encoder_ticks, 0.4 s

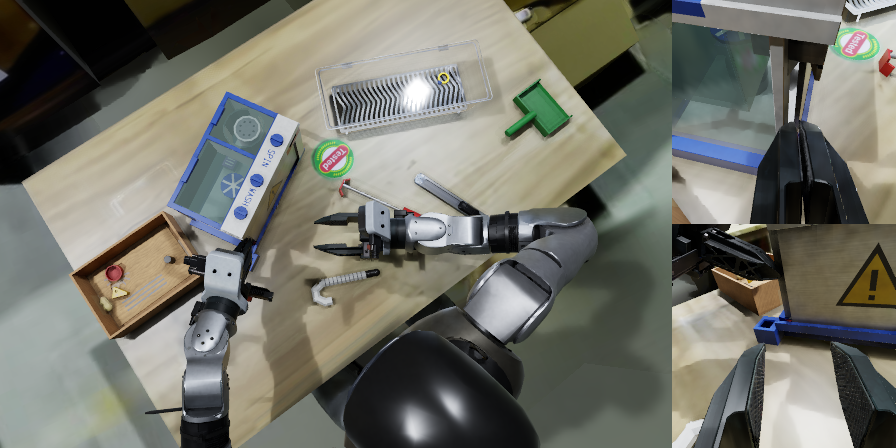R joints 9 -53 31 -27 42 -16 3, 234 -76 83, 76 64 -9, 63 -76 -16, 35. L joints -48 53 -37 -17 -55 41 -17, 311 8 96, 41 -77 -50, -88 -47 0, 0. Camera 149 -13 835, 10 -12 -99, -76 -65 0
2154,1440,2401,1744,2528,1867,2079,35,1506,2648,1625,1849,1421,2511,1859,0

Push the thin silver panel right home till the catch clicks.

2148,1436,2393,1761,2533,1859,2098,36,1571,2726,1635,1800,1430,2458,1810,30
